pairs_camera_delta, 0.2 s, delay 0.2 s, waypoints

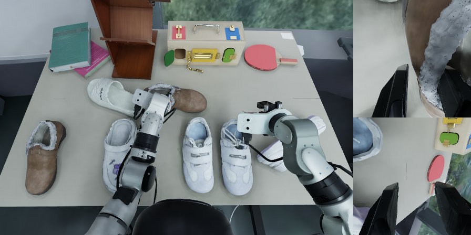R 234 -16 560, -6 -28 96, -6 -96 -29, 38. L -55 -46 707, -3 -6 100, 38 -93 -4, 25. Camera 688, 0 -47 -88

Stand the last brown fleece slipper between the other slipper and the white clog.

R: position x=-1 y=-1 z=-1 rotation rx=+0.0 ry=+0.4 rz=+0.4 grip=-1 | L: position x=+4 y=-6 z=-5 rotation rx=+1.1 ry=+0.7 rz=-0.1 grip=-25
